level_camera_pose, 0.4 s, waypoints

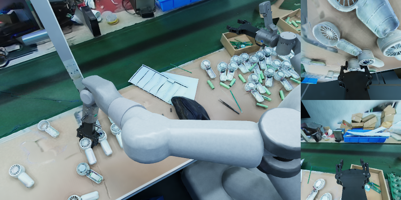R 409 751 871, -57 26 78, 81 3 59, 70. L -263 876 321, -25 90 -36, 91 8 -41, 47. Camera 903, 0 86 51, 100 0 0
R602688468443526578581503559070 L434719330475590464591508459047

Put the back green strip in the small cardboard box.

L434719330475590465591509459058
